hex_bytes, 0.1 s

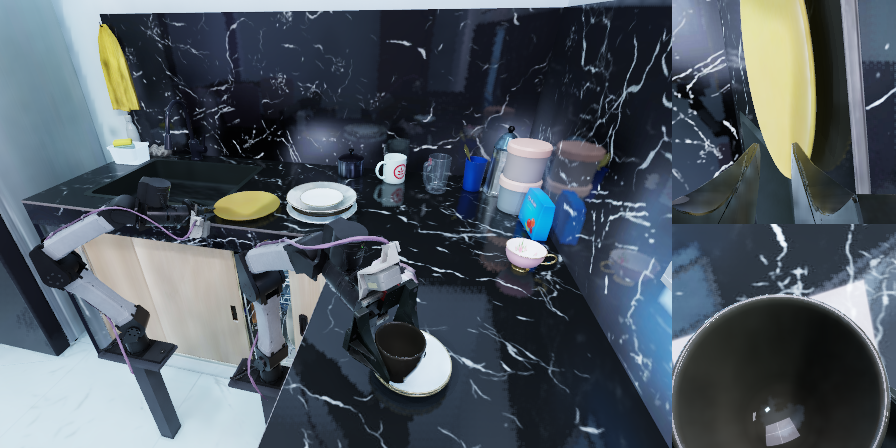R 103 452 368, 58 19 -79, -81 -1 -59, 76. L -385 497 953, 76 31 57, -19 95 -26, 16. Camera 549, 0 49 87, 100 0 0

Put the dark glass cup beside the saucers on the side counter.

75E8DD83C7767C78238977FA7FE804800800800D19
